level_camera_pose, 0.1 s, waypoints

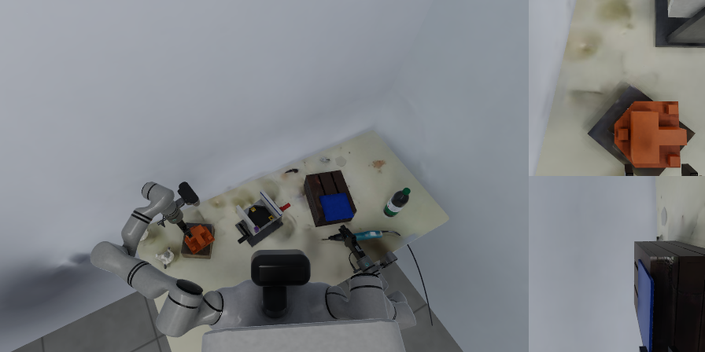R 352 1179 498, -44 -1 90, -1 100 1, 26. L -290 1117 471, 7 100 6, 62 0 -79, 56. Camera 1287, 1 84 54, 100 -2 0
R588795375456499590499600501026 L427779368507600506562500421056

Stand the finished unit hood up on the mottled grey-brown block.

done
